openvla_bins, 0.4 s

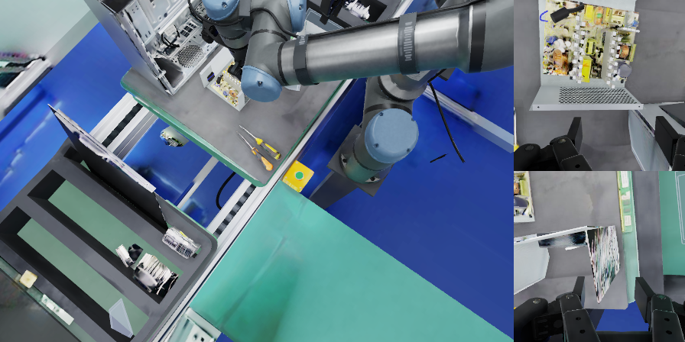R 204 -436 906, -19 41 89, 68 -60 42, 46. L -10 -294 901, 19 11 98, 52 -85 0, 66. Camera 1044, -1 -24 -97

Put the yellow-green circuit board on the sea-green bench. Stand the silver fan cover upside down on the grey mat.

133 144 125 201 93 127 134 108 120 134 130 82 144 196
